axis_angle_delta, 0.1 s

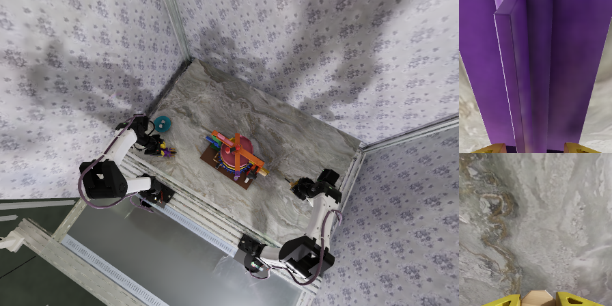R 359 -306 67, 7 24 -97, -97 23 -1, 15. L 184 370 47, 3 -28 -96, 89 45 -10, 26. Camera 168 -44 942, 20 11 -97, 50 -87 0

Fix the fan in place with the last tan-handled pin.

right position: 0.0 0.0 0.0; rotation: -0.61 -0.71 -0.35 0.1; gripper: 0.0
left position: 0.0 0.0 0.0; gripper: 2.7
